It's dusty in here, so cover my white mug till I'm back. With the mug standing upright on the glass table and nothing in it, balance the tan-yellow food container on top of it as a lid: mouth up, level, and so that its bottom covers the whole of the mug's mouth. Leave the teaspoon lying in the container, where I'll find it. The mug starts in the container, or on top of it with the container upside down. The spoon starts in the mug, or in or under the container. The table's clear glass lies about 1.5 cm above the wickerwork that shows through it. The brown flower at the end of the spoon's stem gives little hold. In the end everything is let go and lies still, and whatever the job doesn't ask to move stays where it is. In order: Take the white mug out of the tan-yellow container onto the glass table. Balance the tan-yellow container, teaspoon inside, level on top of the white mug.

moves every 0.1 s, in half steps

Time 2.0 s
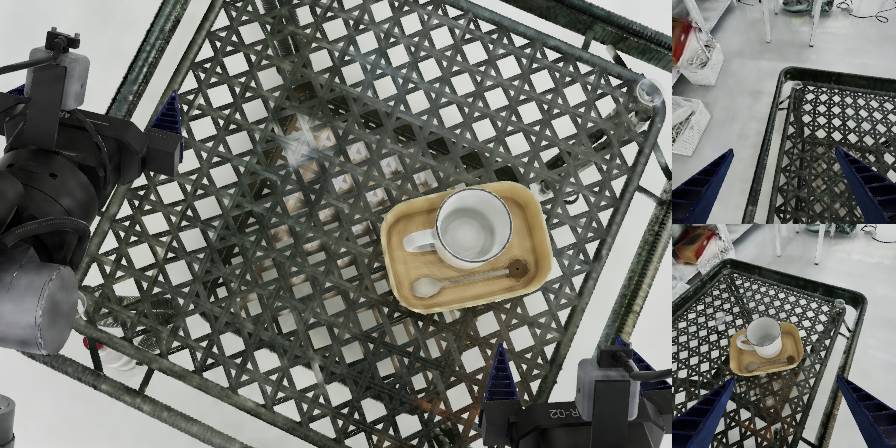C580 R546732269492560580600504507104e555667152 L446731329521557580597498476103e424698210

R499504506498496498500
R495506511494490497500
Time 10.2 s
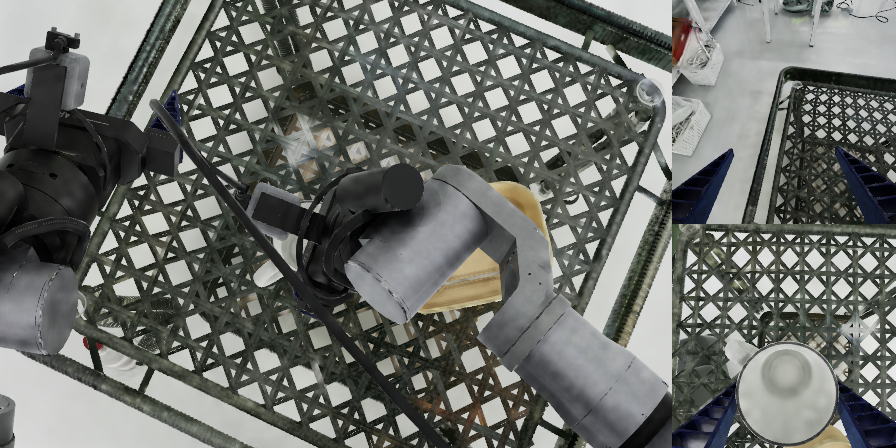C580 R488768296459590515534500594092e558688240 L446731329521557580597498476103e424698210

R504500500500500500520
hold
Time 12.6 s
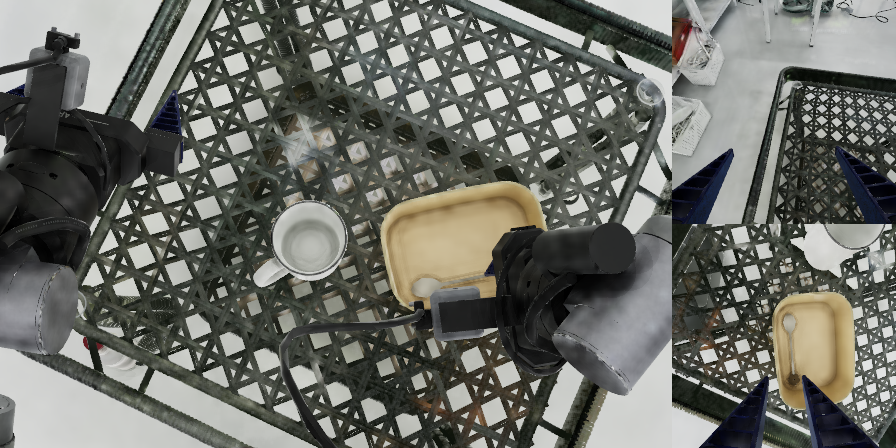C580 R534755282471595510485485598035e594671228 L446731329521557580597498476103e424698210

R512502495500496498500e515476513
R514500497502494498500
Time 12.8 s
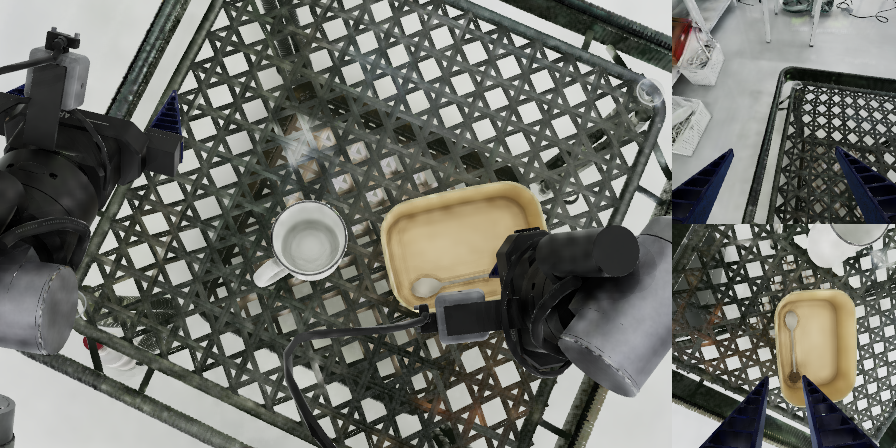C580 R535756282472595510484485598035e596668229 L446731329521557580597498476103e424698210

R512502495
R512502495500496498500
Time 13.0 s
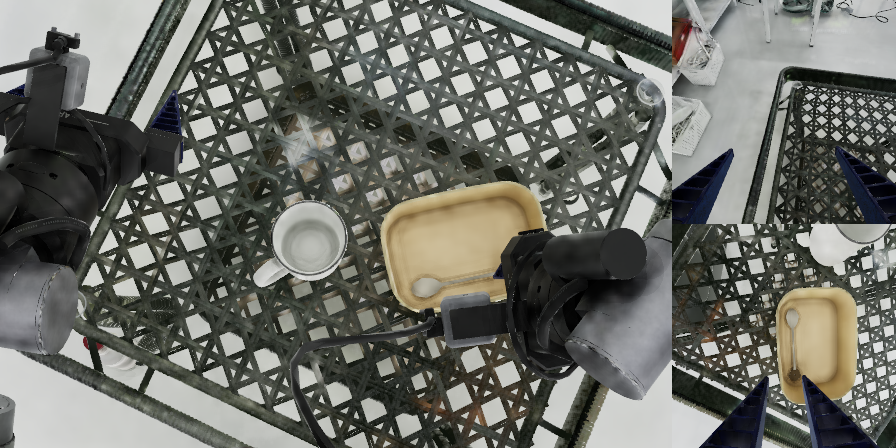C580 R536756281472595510482485597035e597667229 L446731329521557580597498476103e424698210

R512502495e511480509
R512502495502496498500e511476511
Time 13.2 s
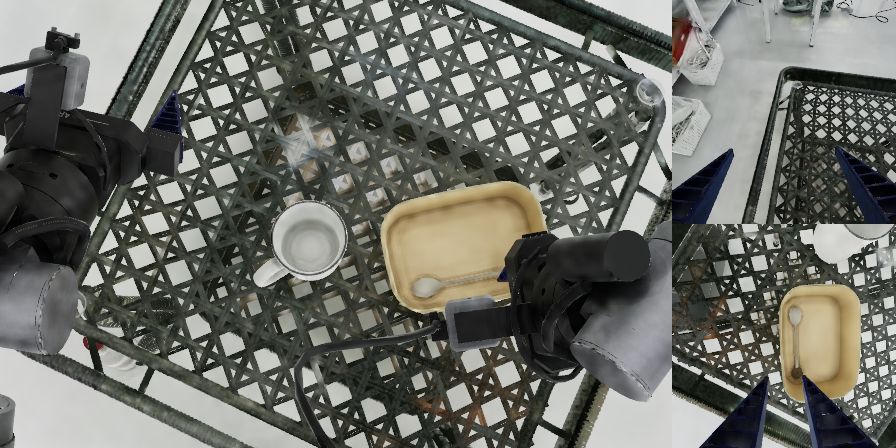C580 R538756281472596510481485597035e598665229 L446731329521557580597498476103e424698210

R512502497502496498500
R506502495
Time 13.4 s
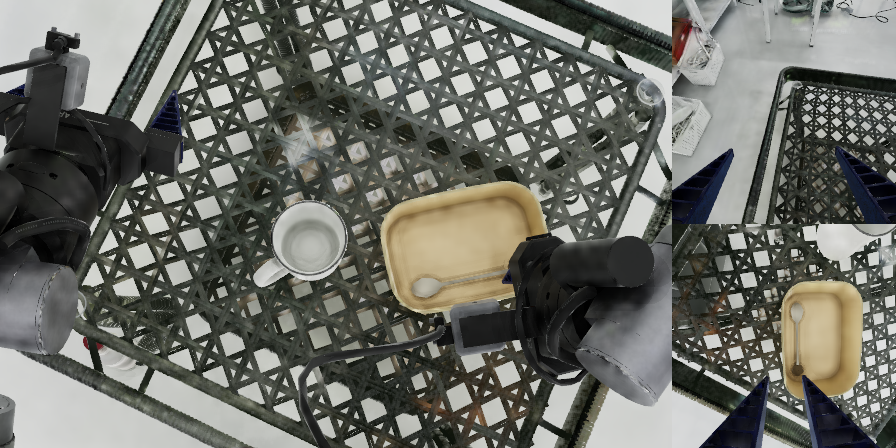C580 R538756280473596510480484597035e599664230 L446731329521557580597498476103e424698210

hold
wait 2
R494516503
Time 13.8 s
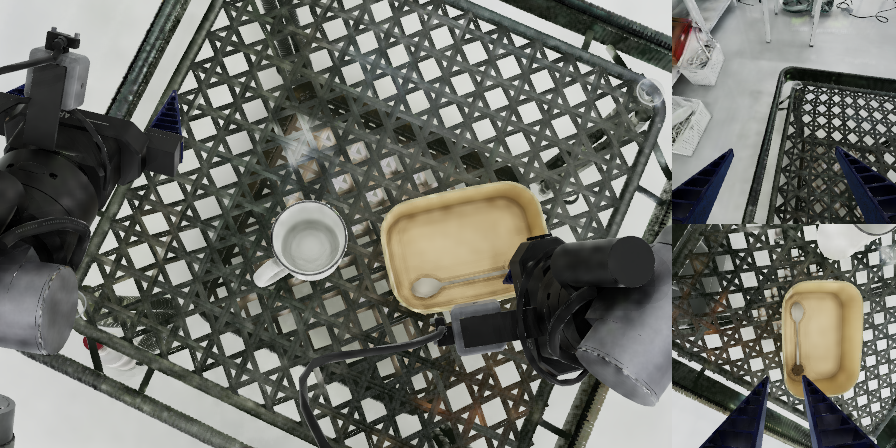C580 R538756280473596510479484597035e599664230 L446731329521557580597498476103e424698210

R490534505
R484554506500500500484
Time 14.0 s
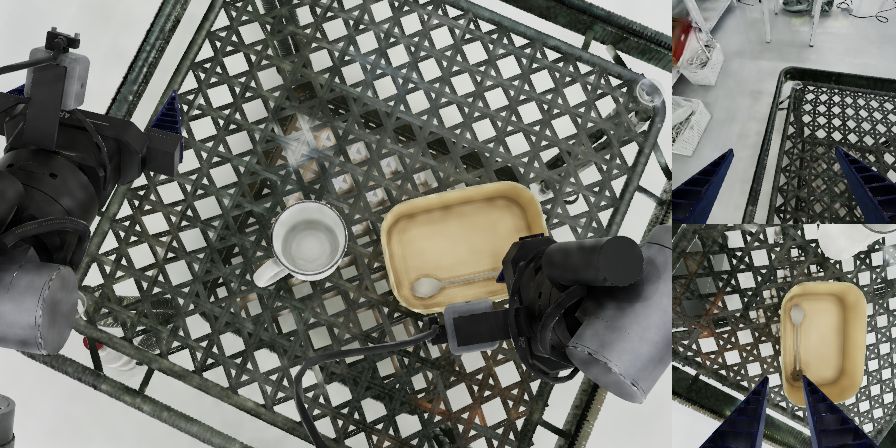C580 R537759281473596510479484597035e597666230 L446731329521557580597498476103e424698210

R482566506500500498484
R484556502498502498491e476518522
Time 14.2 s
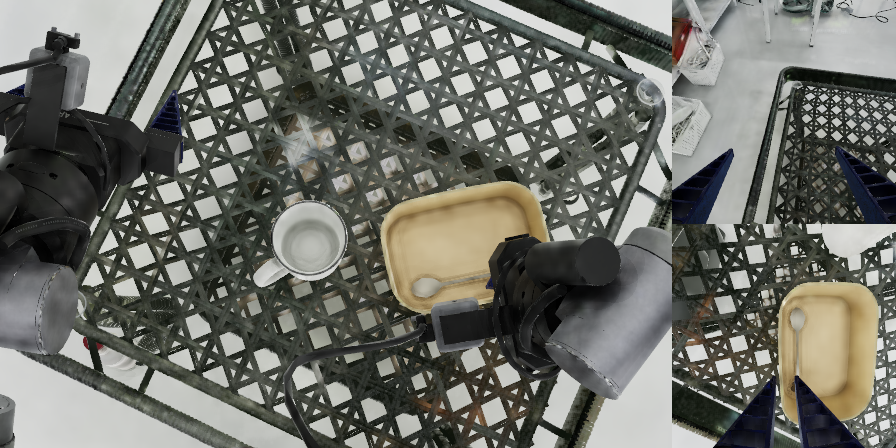C580 R535767282473596510479484597020e593670232 L446731329521557580597498476103e424698210

R488550501e480508524
R491548507
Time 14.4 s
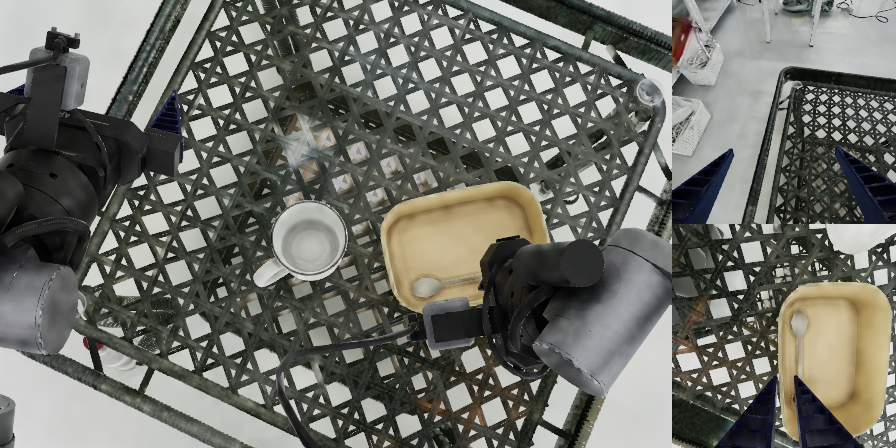C580 R534772282473596510480484597019e591671234 L446731329521557580597498476103e424698210

R492540501
R494526503
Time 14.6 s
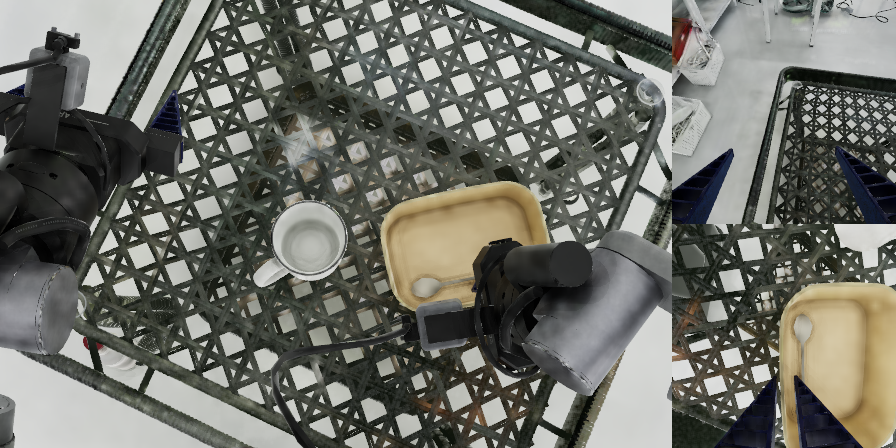C580 R533775282473596510480485597019e590673234 L446731329521557580597498476103e424698210

R498512500500500500482e497496512
R498504500500500500482e501492512
